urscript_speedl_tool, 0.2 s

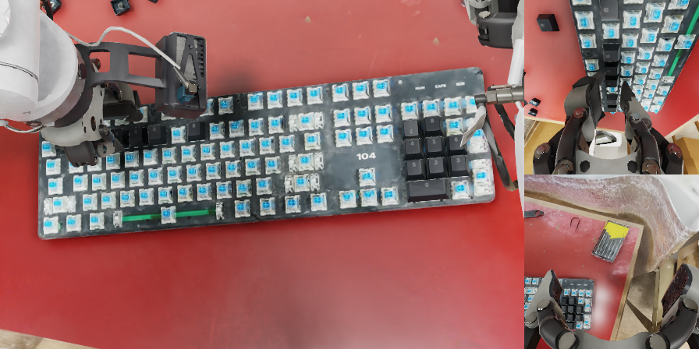R 71 654 345, -4 57 82, 100 -2 6, 121. L -324 793 293, 0 100 6, 3 6 -100, 17. Camera 848, -21 94 28, 98 22 0

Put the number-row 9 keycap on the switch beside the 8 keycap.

speedl(in_tool([0.000, 0.000, 0.000, 0.00, 0.00, 0.00]), a=5) # right
rq_move(0) # right
speedl(in_tool([0.041, -0.057, -0.018, 0.00, 0.00, 0.00]), a=5) # left
rq_move(220) # left
